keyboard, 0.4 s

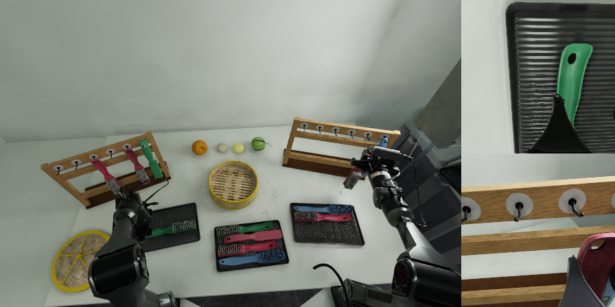R 483 660 507, 24 29 93, 96 5 -26, 28. L -333 854 319, -5 100 3, -19 -4 98, 45. Camera 926, -2 79 62, 100 2 0

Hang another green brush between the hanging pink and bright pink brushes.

R> w2 q1 l2 x15 L> f4 s1 k2
